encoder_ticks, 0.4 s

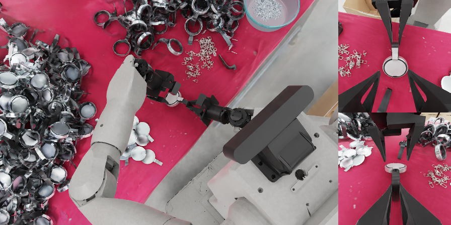R joints 26 -29 27 114 -17 -15 -13, 383 -96 41, 82 32 -47, 36 -93 0, 17. L joints 56 22 -88 -73 2 -22 78, 465 -66 55, -50 -25 -83, -37 93 -6, 65. Camera 157 208 1398, 18 -16 -97, -68 -73 -1
2344,1716,2357,3346,1854,1878,1896,17,2688,2296,1046,1215,2070,1801,2931,65

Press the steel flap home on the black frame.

2344,1716,2355,3345,1854,1877,1894,0,2693,2297,1048,1215,2078,1802,2941,67
